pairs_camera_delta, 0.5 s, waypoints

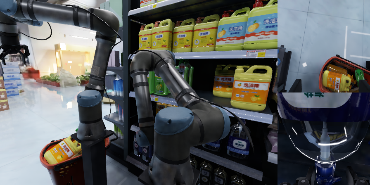R 336 129 923, 73 -45 51, -63 -16 76, 54. L -713 -165 800, -24 85 47, 53 -29 80, 88. Camera 538, 0 -98 -21

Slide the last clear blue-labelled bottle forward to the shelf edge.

R: position x=-15 y=+1 z=+10 rotation rx=-1.3 ry=+15.8 rz=+4.8 grip=-1 | L: position x=+0 y=+0 z=+0 rotation rx=+0.0 ry=-0.1 rz=+0.0
